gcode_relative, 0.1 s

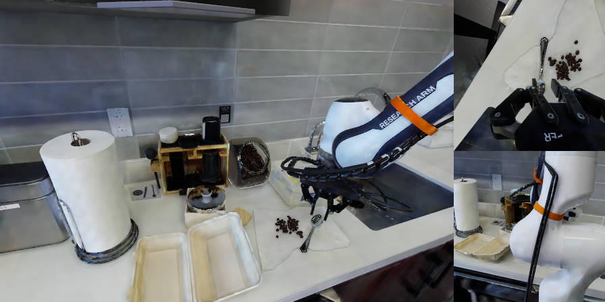R 482 -29 86, -1 0 -100, 93 37 0, 35. Camera 246 501 550, 71 -53 -46, -58 -81 3

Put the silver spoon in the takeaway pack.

G91 G1 X0.4 Y1.0 Z-5.0
